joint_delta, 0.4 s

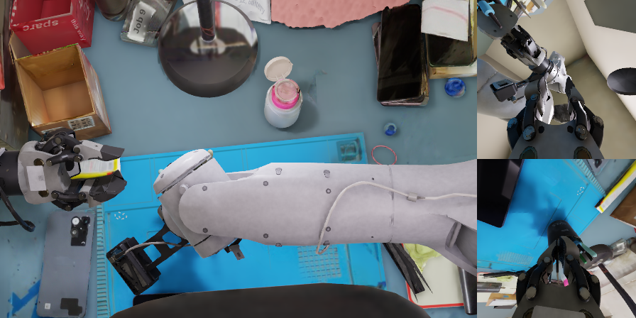R joints -13 -79 -6 -95 -41 -36 69, 322 80 109, 9 19 -98, 79 58 18, 3. L joints 73 -54 -78 -84 -47 50 -81, 360 149 254, 0 -100 0, 83 0 56, 30. Camera 189 1 1022, 23 -1 -97, -4 -100 0

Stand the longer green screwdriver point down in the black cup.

R508502502495513500505498 L500500500500500500500499
